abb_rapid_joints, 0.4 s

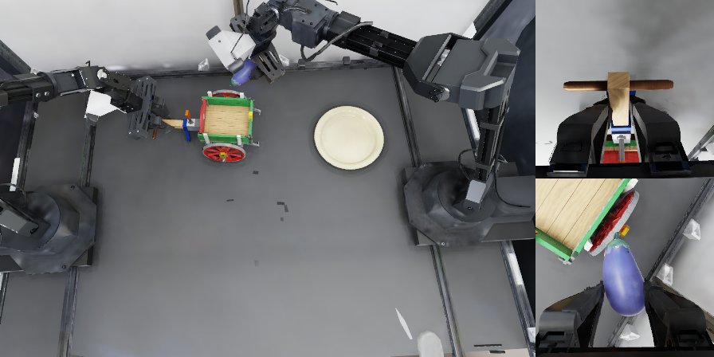R joints -37 28 -18 9 61 -75, 317 -7 152, 9 34 -93, 82 51 27, 36. L joints 53 5 38 -37 39 -92, 239 196 59, -4 -43 -90, 99 -10 0, 15. Camera -162 -30 810, 31 -1 -95, -6 -100 -1
T_ROB_R: MoveAbsJ [-37.3,28.0,-18.2,9.0,61.4,-74.8], vmax, fine, tool0;
T_ROB_R: g_MoveTo 36.0;
T_ROB_L: MoveAbsJ [53.5,5.2,38.0,-36.6,39.2,-92.5], vmax, fine, tool0;
T_ROB_L: g_MoveTo 15.4;

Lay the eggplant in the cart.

T_ROB_R: MoveAbsJ [-34.1,33.2,-32.3,11.3,78.3,-87.8], vmax, fine, tool0;
T_ROB_R: g_MoveTo 0.0;
T_ROB_L: g_MoveTo 0.0;
